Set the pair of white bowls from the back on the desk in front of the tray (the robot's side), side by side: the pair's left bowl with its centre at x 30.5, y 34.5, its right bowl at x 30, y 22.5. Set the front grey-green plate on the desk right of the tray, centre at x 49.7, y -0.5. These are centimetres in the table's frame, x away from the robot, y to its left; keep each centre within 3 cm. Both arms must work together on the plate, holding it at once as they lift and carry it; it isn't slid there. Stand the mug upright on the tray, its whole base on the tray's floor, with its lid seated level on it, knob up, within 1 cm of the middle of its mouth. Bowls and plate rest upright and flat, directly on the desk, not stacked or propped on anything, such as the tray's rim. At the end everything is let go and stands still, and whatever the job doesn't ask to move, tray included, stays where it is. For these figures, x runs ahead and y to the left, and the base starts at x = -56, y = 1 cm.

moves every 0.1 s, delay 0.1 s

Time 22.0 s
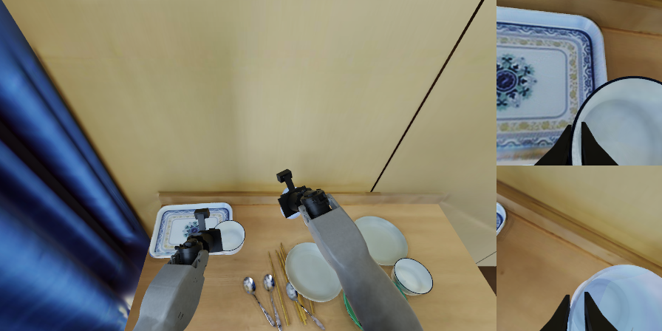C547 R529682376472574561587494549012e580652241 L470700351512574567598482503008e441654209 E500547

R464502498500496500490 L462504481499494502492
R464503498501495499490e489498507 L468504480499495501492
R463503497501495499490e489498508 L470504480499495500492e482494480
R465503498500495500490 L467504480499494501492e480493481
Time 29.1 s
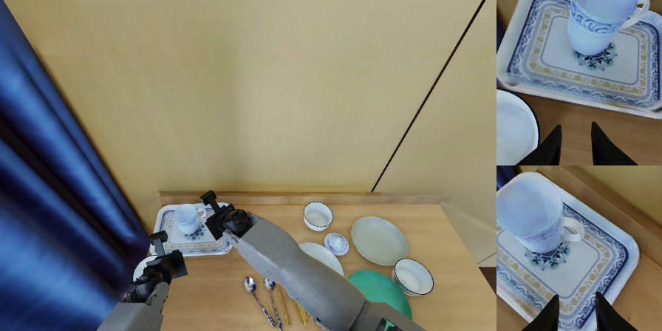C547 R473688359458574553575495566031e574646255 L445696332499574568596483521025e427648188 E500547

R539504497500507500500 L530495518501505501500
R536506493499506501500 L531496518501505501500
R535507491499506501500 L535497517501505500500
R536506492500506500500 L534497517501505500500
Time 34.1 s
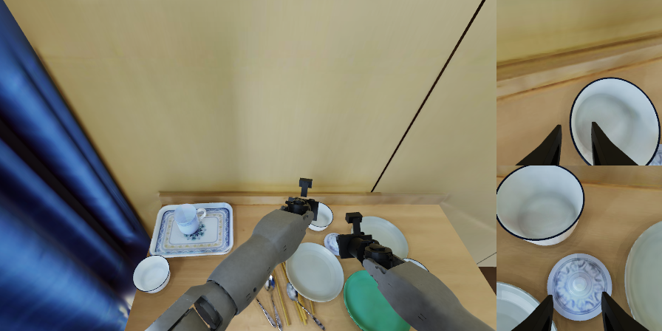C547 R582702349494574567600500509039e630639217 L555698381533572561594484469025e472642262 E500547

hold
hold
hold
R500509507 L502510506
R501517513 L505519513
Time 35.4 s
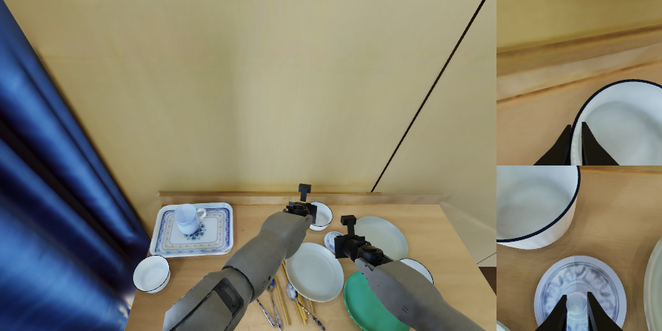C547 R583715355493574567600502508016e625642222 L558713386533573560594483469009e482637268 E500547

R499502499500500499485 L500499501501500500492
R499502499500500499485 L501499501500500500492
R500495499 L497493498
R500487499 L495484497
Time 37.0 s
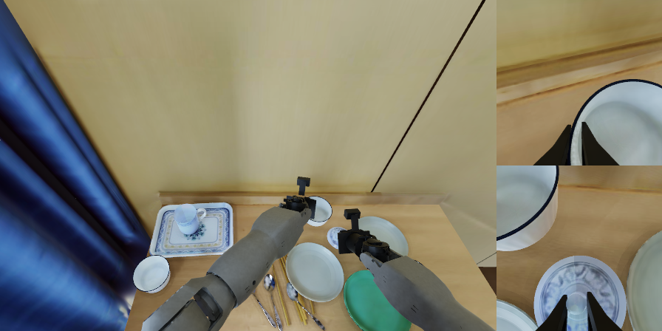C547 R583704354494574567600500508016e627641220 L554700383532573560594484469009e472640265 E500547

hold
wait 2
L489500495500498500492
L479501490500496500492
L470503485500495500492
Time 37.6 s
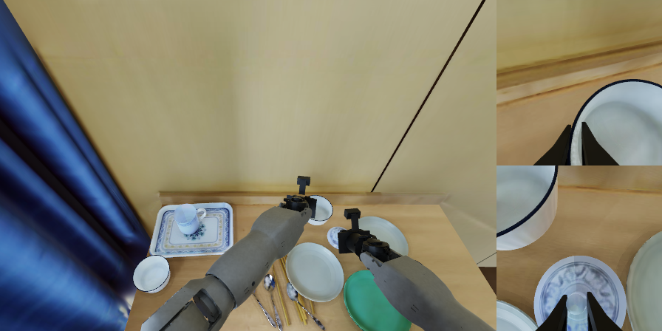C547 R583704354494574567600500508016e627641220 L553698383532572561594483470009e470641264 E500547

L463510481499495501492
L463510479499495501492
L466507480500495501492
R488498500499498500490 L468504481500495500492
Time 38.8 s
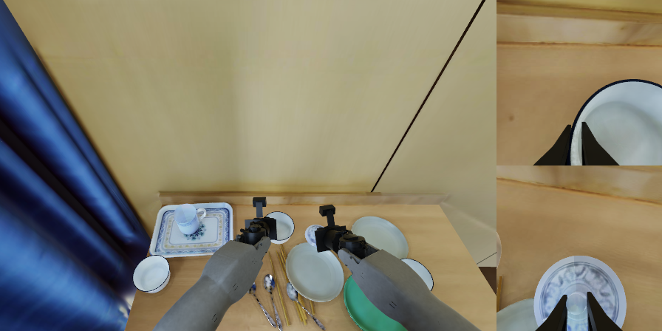C547 R561699354485575564598502521016e621643225 L514701363518572567598483492009e447652235 E500547

R463491501501494500490e492501514 L467504481500494501492
R462492501501494501490e493500515 L465504482500494501492
R466490502500495501490 L467504481499495500492
R469489504500496501490 L468503480499495501492
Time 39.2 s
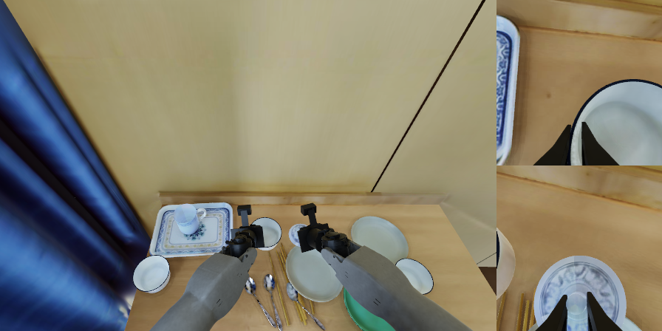C547 R546696354480575563596502529016e617644230 L502701356513572568599483500009e440653226 E500547

R463490502500494501490 L468503481500495501492
R460492499500494501490 L469503481500495500492e490500472
R462492500500494501490 L467504481500495501492e491500472
R464491501500494501490e492498520 L468504480500495501492
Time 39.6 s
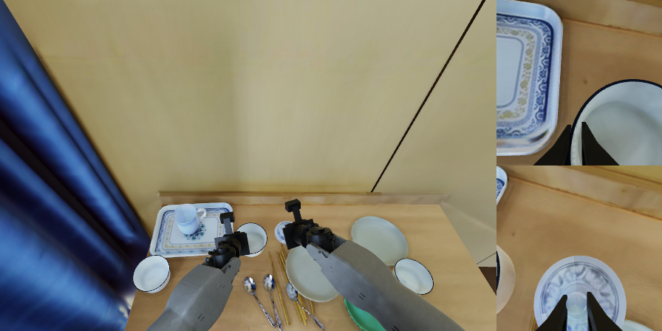C547 R532693354474575561593503536016e612645235 L488701350507572569598483508009e434653216 E500547

R465491502500495501490e494496522 L471505478499496501492
R467490504500495501490 L468504480499495501492
R470490506500496500490 L466503482500495501492
R465492502499495501490 L468503482500495500492
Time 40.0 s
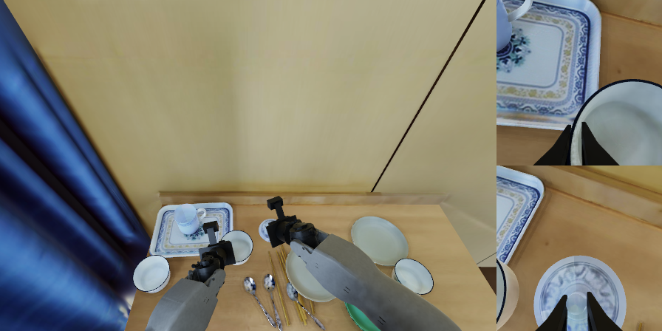C547 R519689354469575559590503543016e608645242 L476702342502573569597483515009e430651207 E500547

R461493499499494501490e487497520 L469504480500495500492e495497473
R462493499500494501490e489495522 L469503480500495501492e497497473
R466490503500495501490 L470504479499495501492
R468489506500496501490 L473505479499496500492
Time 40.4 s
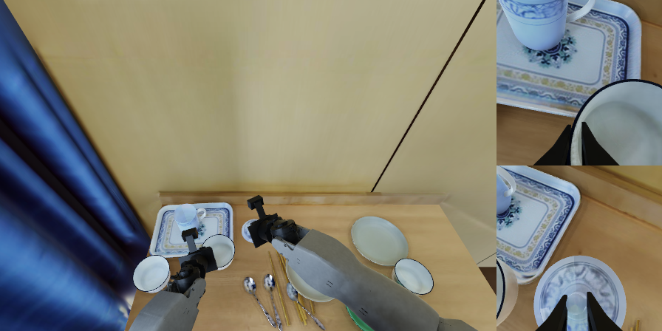C547 R504687353464576555586504550016e603644249 L462702336496572569596483523009e426649198 E500547

R463491501500495501490 L471504479499495500492
R460493498499494501490e486493523 L465502482500494501492
R461493497499494501490e487491525 L467502482500495501492
R467489505500495501490 L473510481500496501492e498495479
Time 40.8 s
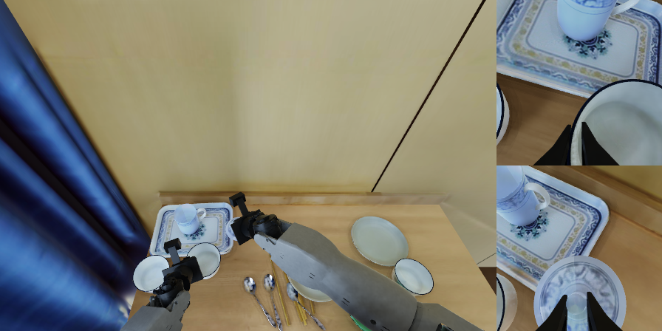C547 R490685352459576551582506557016e596643256 L450703329491572569594483530009e423647189 E500547

R468487508501496501490 L474516483499496501492e501496481
R464491502500494501490 L485524488
R460493497499493501490e482490523 L498529493
R462493499500494500490e482488525 L501521499
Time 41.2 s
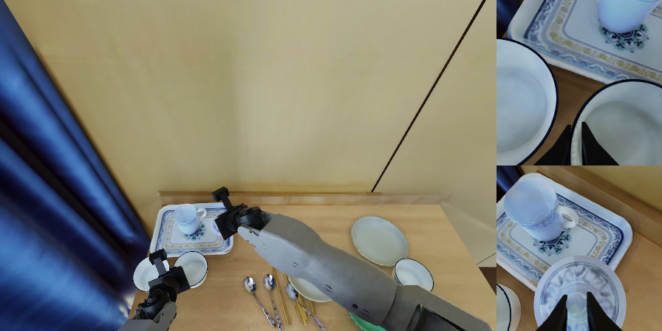C547 R477681354455576548578506562016e589640264 L441709323488573567593484534009e422645184 E500547

R465488504500495501490 L502513501
R467488508501496501490 L502505502501501500518
R466495504500496501490 L500503501500500500518
R473500502499497501490e484488519 L499504498499500501514
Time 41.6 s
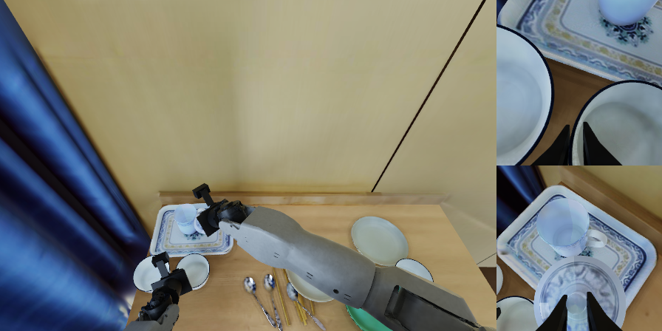C547 R464677355452575545573506568016e582636272 L442713324489572569592482534017e423646185 E500547

R481501503e491487518 L500504497
R490501508500499500490 L499494497
R493500514 L498484496
R491504508 L500474496
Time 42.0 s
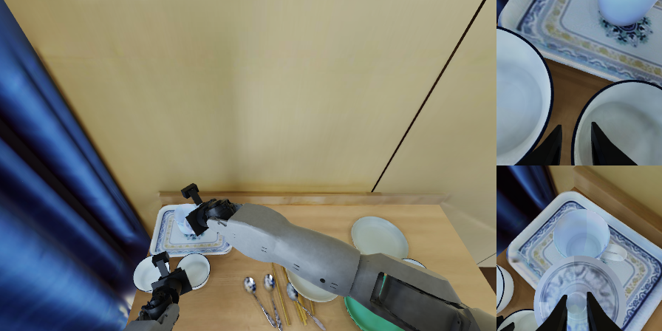C547 R458678356450575543572507569016e578632277 L442711324488572568593483534025e423646185 E500547

R488505503 L499474494
R490503500e496491510 L499485493
R493502503e498489512 L501489493e503499491
R496500508 L501489493e505500492
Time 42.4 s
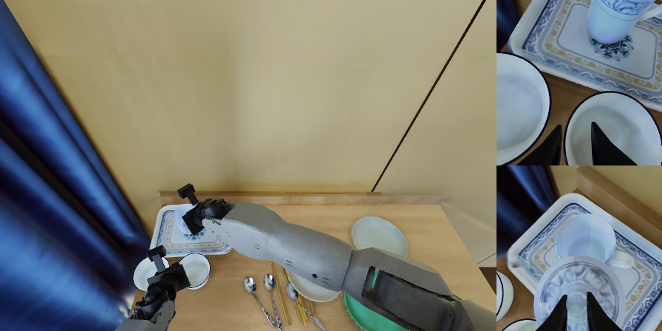C547 R454681357450576542571508570016e575630280 L442701324489572569593482533025e422645182 E500547

R498500511 L501489493
R497503503 L503494495
R493504501 L501500496
R492505502e495493507 L500502497
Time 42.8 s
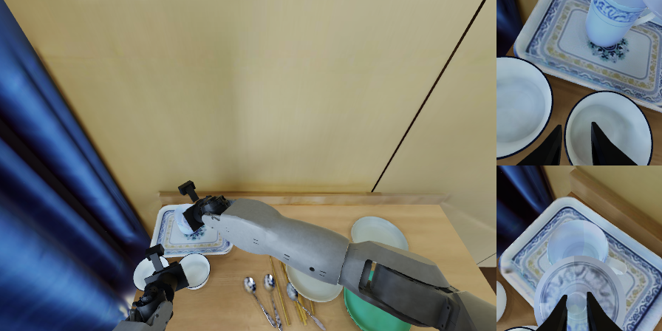C547 R454681360451575543572507570016e574628282 L443696323489571569593483533025e422644181 E500547

R493505503e495492509 L500503497
R495501506 L499504498
R495500508 L499504498e507502497
R493503504 L500502498e508502497
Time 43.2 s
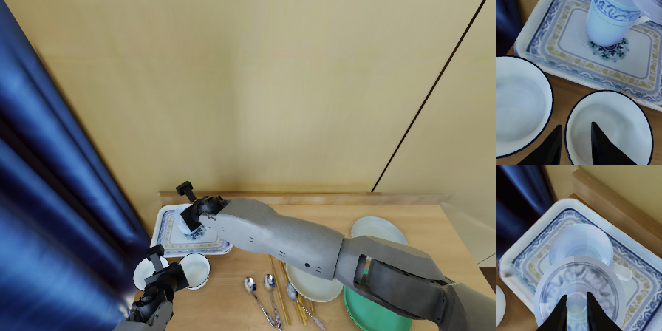C547 R452682362451575543571507570016e572626284 L443696322488572569593483533025e422644180 E500547

R494503501 L501502498
R496502500
R498501499
hold
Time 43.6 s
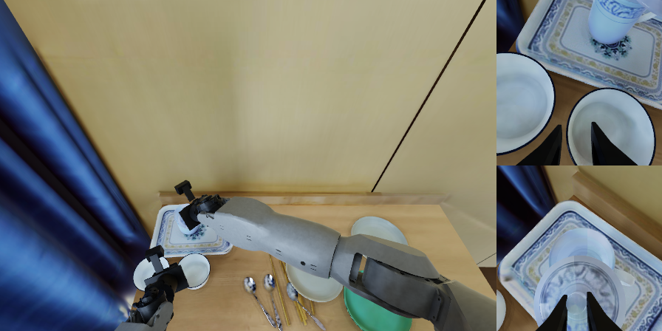C547 R450683362450575543571507570016e570625285 L443697322488572568592483534025e424645180 E500547

hold
hold
R494505505500499500490
R489508511
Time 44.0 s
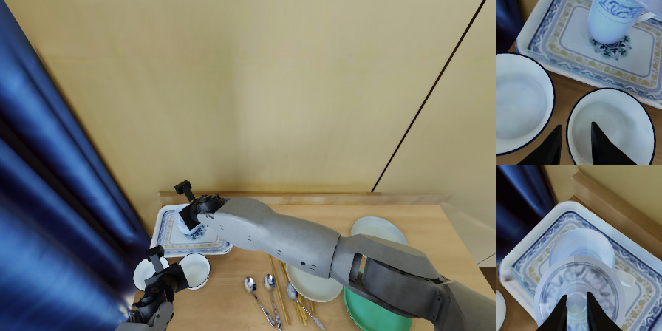C547 R450684363450575543571508570016e569625285 L443697322488572568593483534025e424645180 E500547

R486508515502499500490
R483505515
R486505512
R489504508
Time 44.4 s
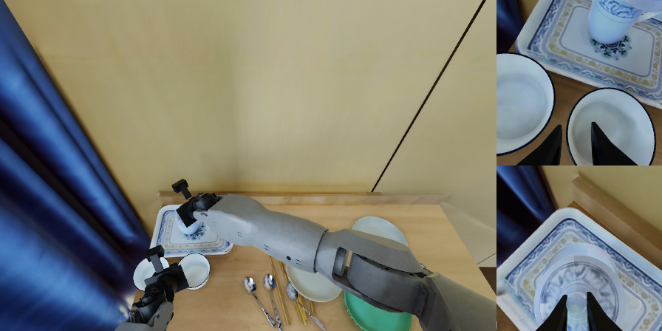C547 R445687368449575543570507571016e562623286 L443697322488572568593483534025e424645180 E500547

R493504506
R495504506
R498503504
R500502501
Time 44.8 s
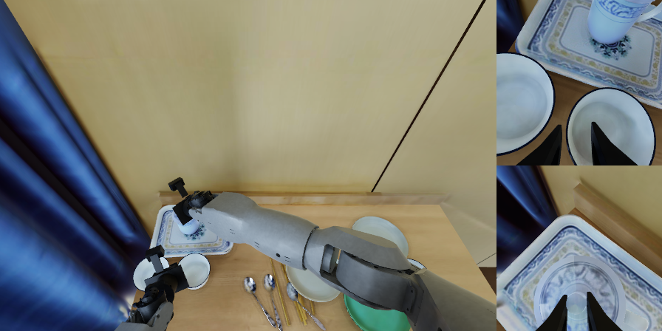C547 R442688370449574543570507571016e557622287 L443697322488572568593483534025e424645180 E500547

R500502499500500500519
R500501499500500500519
R500501499500500500517
R501502499
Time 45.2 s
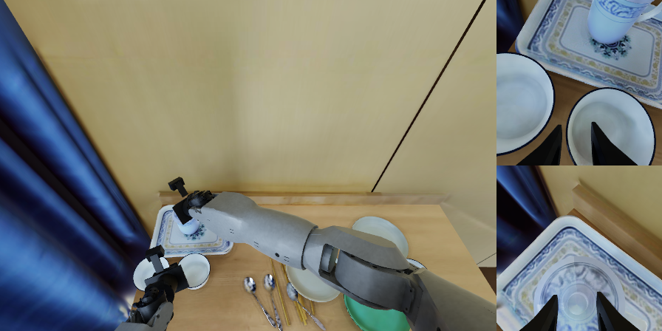C547 R442688371449574543571507571032e557622287 L443697322488572568593483534025e424645180 E500547

hold
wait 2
R501492500
R501483500
R503475499
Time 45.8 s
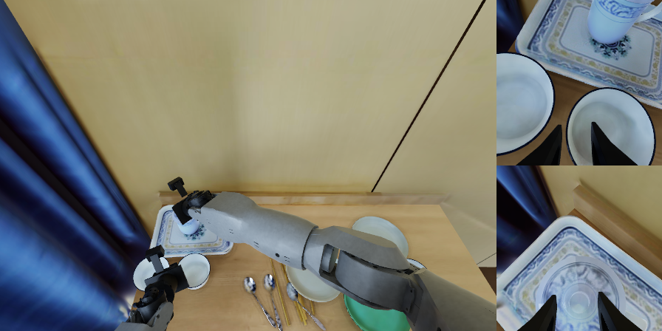C547 R442687370449574543570507571034e557622287 L443697322488572568593483534025e424645180 E500547

R508473500
R512476500
R513479500
R509489500
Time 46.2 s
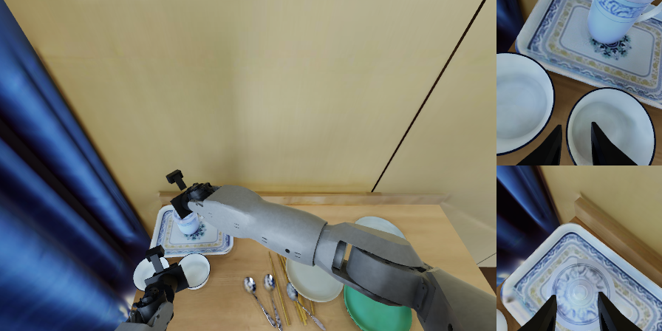C547 R444677369449574544570506571034e562621288 L443697322488572568593483534025e424645180 E500547

R503497500
hold
hold
hold
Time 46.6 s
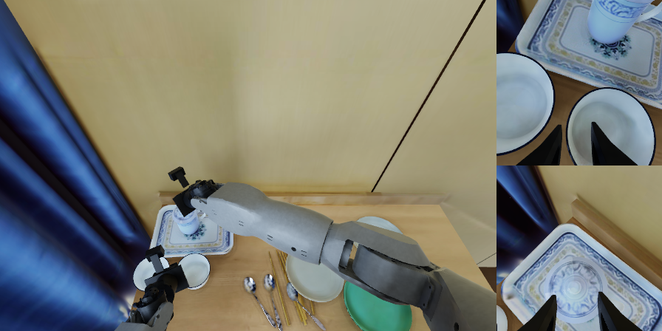C547 R446675370449574544570506571034e565621289 L443697322488572568593483534025e424645180 E500547

R512501497
R523501495497501501500
R535503495496502502495
R543507496496503502495
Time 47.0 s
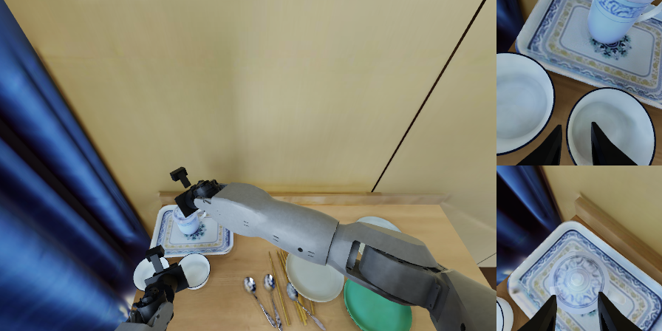C547 R449673368447574542570509571033e570622288 L443697322488572568593483534025e424645180 E500547

R543508494496503502493
R540507492496502502500
R538506492496502502500 L508500501500501498500
R537505492495502502500e536499494 L517500501499502496500
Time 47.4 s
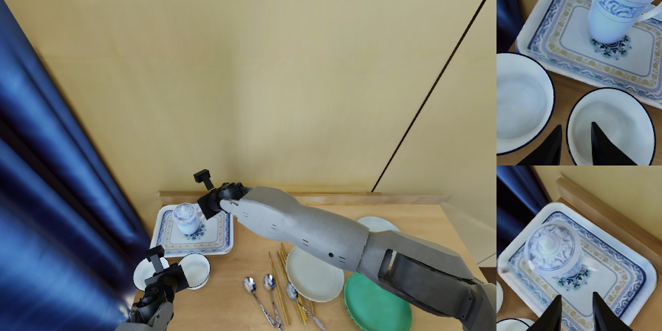C547 R465676366447574541572515568025e584624285 L443697322488572568593483534025e424645180 E500547

R538506493495502502500e536497494 L524499502499503495500
R540506495496502502500 L530499502499504494500
R539506496496503503500 L530497504499504493500e515507504
R537507494496503503500 L529496504499504493500e516507504
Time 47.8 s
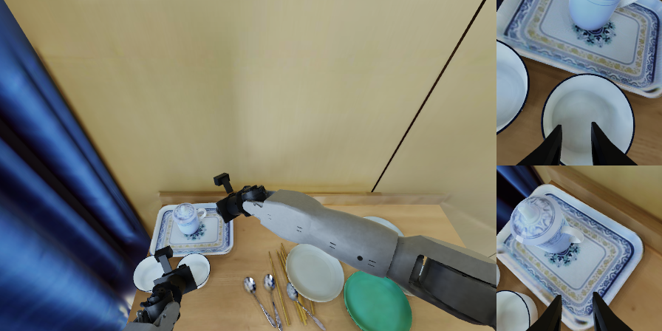C547 R479677363446575537573521565025e597624282 L451698321496574567593479530025e427646180 E500547

R536511490495502502500 L530498503499503493500
R536511490495502503500 L528498503499503494500
R537509493496502503500 L530497503499504494500
R538509494496503503500e531493489 L530497504499504494500
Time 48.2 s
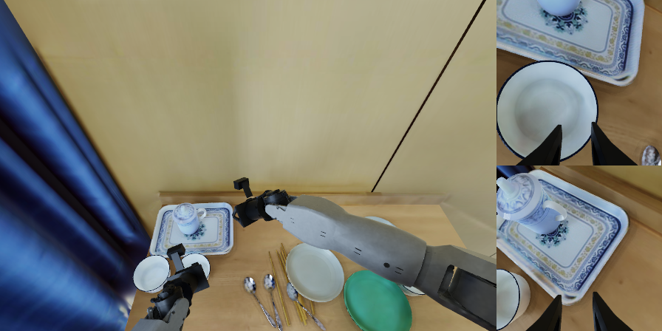C547 R492681360444575534574528561025e608624277 L462698322505576565592471526025e432648182 E500547

R537509493496503502500 L529498504499504494500
R537509493496502502500 L529497504499504493500
R536507494496502503500 L528498503499503494500
R537508493495503503500 L528498502499503494500
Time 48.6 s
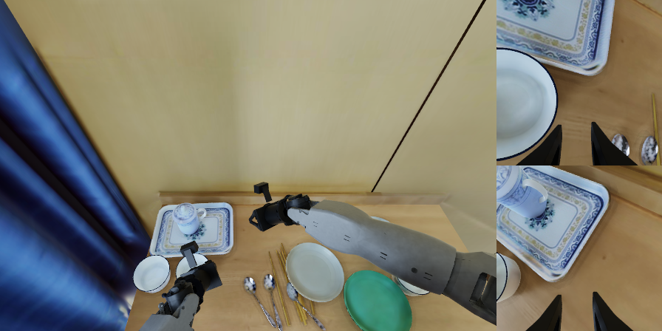C547 R506684357442575531575534557025e619622272 L473697323515576563591464521025e435650184 E500547

R538510492495503503500 L530498502499504493500
R537510492496502503500 L529498503499504494500
R537509493496502502500 L528499504498504494500
R537508493496503502500 L529498503498504494500
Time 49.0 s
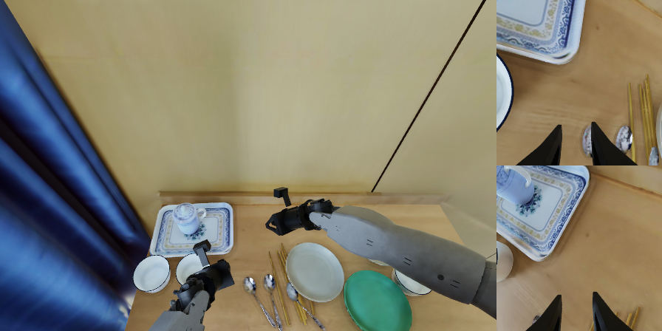C547 R520688354440575528575540553025e629620266 L484697323524576561589457518025e439651186 E500547

R536507493496503503500 L529497504499503494500e501503512
R536508493495503503500 L529498503499503494500e498502512
R537509492495503502500 L527498503499504494500
R537509493496502502500 L523499505499504495500
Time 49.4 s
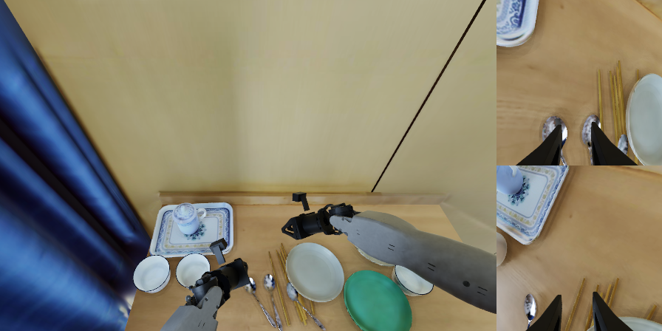C547 R533691351438574525574546548025e636617261 L498697323535574557585449514025e441653190 E500547

R538509494496502502500 L526500504499503495496
R540510494496503502500 L530500502499503495500
R539509493495503503500 L530501502499503495500e504503511
R538510493495503503500 L527503503499502496500e502502512
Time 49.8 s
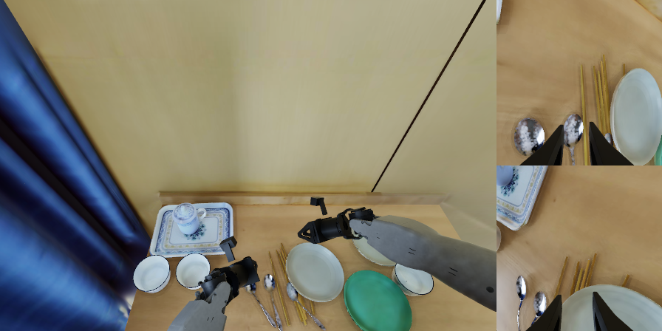C547 R546694348435573522574552544025e643614256 L507698324541573554583445511021e444654194 E500547

R538510494496503502500 L518502505
R537510493496503502500 L511501504500500499500
R537511493497502501500 L510501502
R536512494498502501500 L511501501500501498500
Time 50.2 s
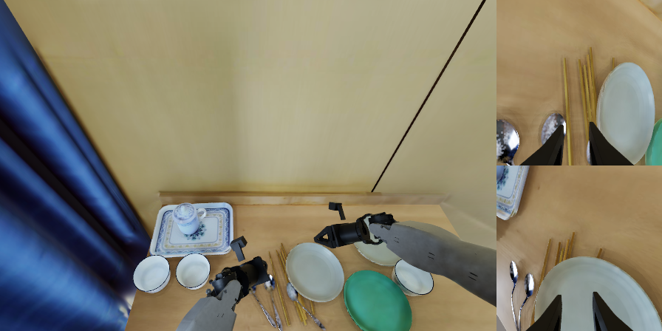C547 R560697346433572520573557538025e648611252 L513699325544573553581443511021e445654197 E500547

R528510495 L511502501e499501506
R521509496499501499500 L509502502
R515506497 L509502502
R512505497 L508502502
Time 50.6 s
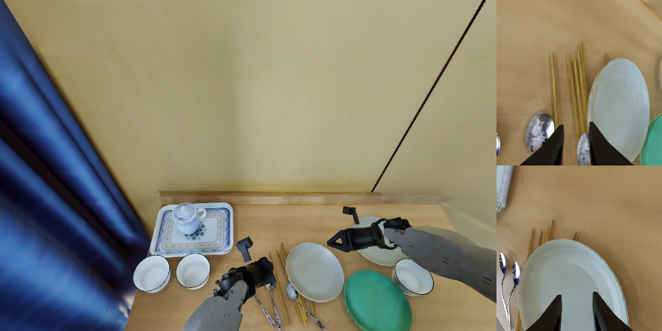C547 R570701344433572520573558535025e651609249 L518700325546572552580441510021e446655198 E500547

R512506497 L509503502
R515507497499500500500 L511502501
R515507497 L510502502
R514506498 L509502502
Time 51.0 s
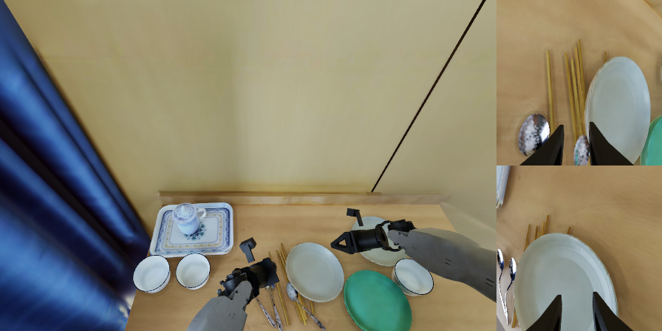C547 R573702343432571519572560535025e651608249 L521702325546572552580441510021e448655199 E500547

R509504498 L506501502
R508504498 L506500502
R508504498 L505501502
R509505498 L506501502
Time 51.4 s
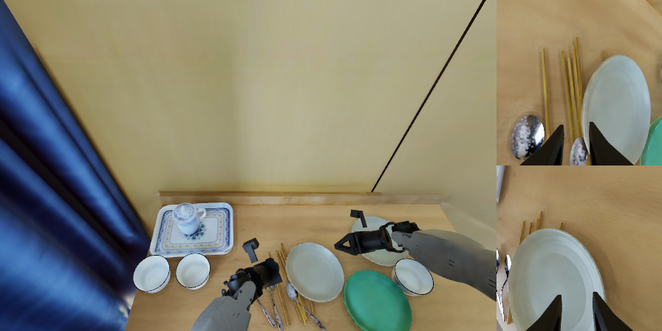C547 R576704343432571519572560535025e652608248 L523703325546572552581442510021e449655200 E500547

R510506498 L506501501
R509505498 L507501501
R510504498 L507501502
R508503498 L505500502
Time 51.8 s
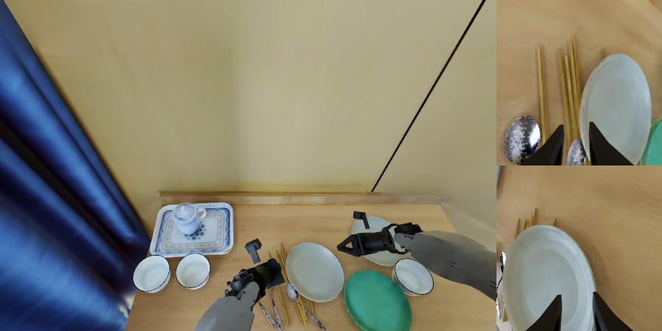C547 R579705342432571519572560535025e652608248 L525704325546572552581442510021e450656200 E500547

R506502498 L503499502
R503502499 L502498502
R501501499 L502499501
L501499501
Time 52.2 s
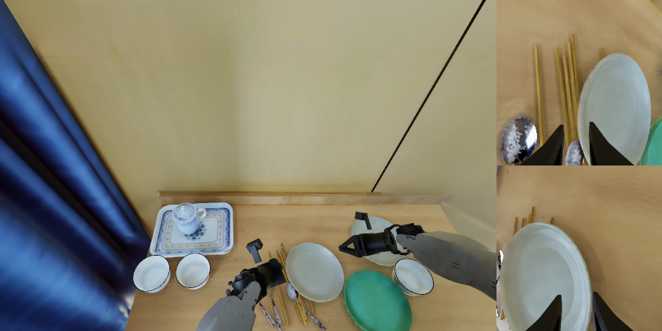C547 R580706342433571519573559535025e652608247 L525704325546572552581442510021e451656200 E500547

hold
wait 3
R498511498 L507508502
R495521496501500500500 L514516505
R490528493 L518521506
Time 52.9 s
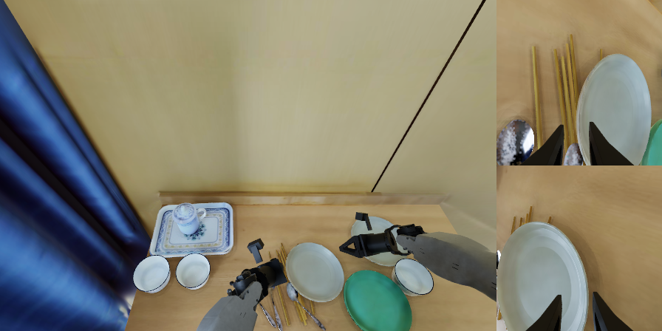C547 R581708342433571520573559535025e652609247 L527706326546572553581442510021e452656202 E500547

R483527491 L518521506
R484520494 L513517505
R487514497 L510514502
R493507500500500500475 L505507501500500500478
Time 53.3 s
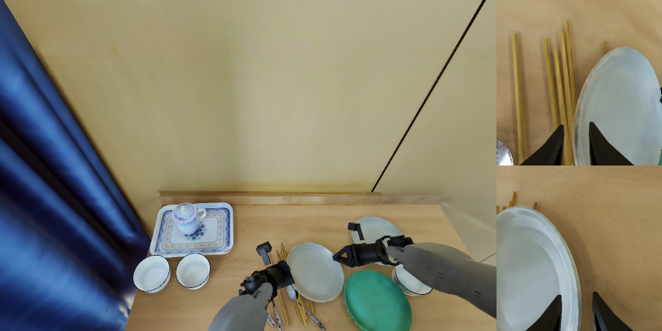C547 R576718339433571520573559535025e648613248 L533714327546572552581442510021e456656205 E500547

R498502501500500500475 L502501501500500499478
R499500501500500500490 L500499501500500499493
R498499501500500500494 L500499501500500500493
R498499501500500500494 L500499501500500500493
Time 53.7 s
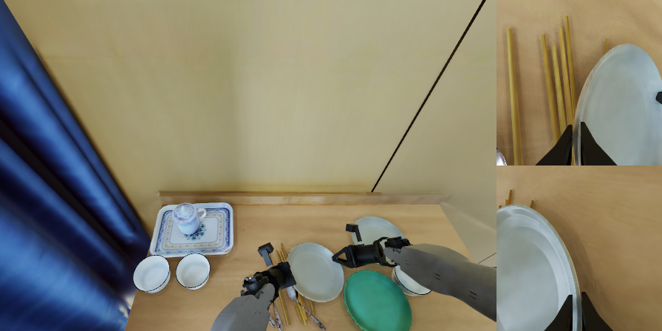C547 R576719339433572520573558535008e647614248 L534715327546572552581442510007e457657206 E500547

R499499501500500500494
R499492502 L500492501
R498486503 L499486502
R495479504 L497478505
R494476507 L495475508
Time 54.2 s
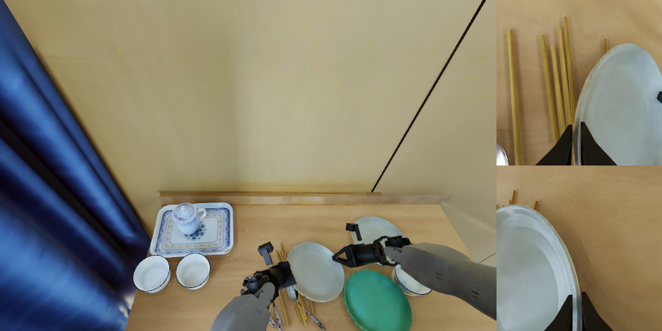C547 R575717338433572519573558535008e648614248 L534713327545573552581442510007e457657205 E500547

R492476509e503497498 L493476509
R492479509e502499498 L494478508
R494488505 L496487505
R497496500 L500495501
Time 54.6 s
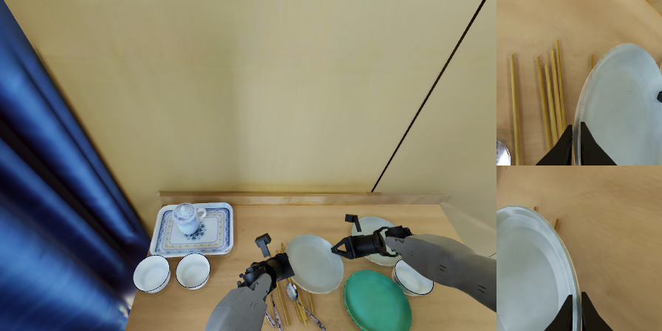C547 R573708342433572520573558536008e649612248 L532705330545572552581442510007e457657206 E500547

L501498501e504500497
R499499499 L501498500
hold
hold
